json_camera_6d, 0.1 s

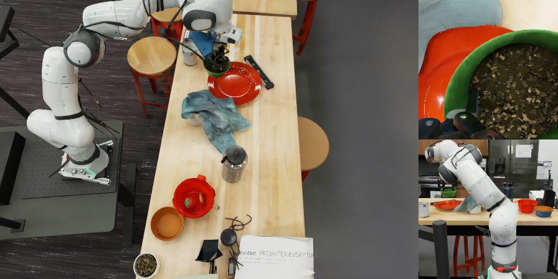R 34 -324 1178, -2 47 88, -44 -79 42, 74. Camera 1040, 0 -45 -89
{"arm": {"position": [0.034, -0.324, 1.178], "rotation": [-0.897, 0.381, -0.225, -0.442, -0.794, 0.418], "gripper": 0.074}}

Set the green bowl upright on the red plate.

{"arm": {"position": [0.046, -0.340, 1.168], "rotation": [-0.912, 0.365, -0.188, -0.410, -0.810, 0.418], "gripper": 0.088}}
